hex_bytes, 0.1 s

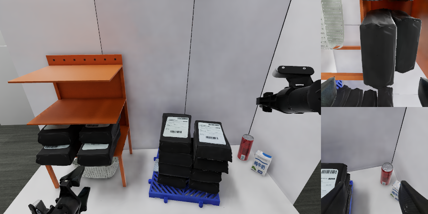R 347 223 458, 15 48 86, 99 -1 -17, 55. L -262 458 374, 7 2 100, 1 -100 2, 89. Camera 683, 0 45 89, 100 1 0

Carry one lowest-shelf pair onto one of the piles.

8008008008008008007387F382188D7F78337FC197
